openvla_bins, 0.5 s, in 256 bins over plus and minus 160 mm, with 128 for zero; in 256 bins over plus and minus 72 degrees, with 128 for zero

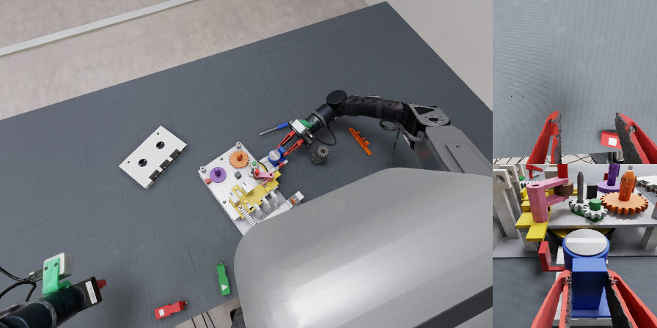R 119 -44 787, -77 64 3, -60 -74 31, 21. L -339 274 533, 0 12 99, 92 -38 5, 36. Camera 773, 0 -38 -93

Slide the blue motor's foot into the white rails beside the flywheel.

127 129 128 129 128 128 0 128 128 128 128 128 128 95
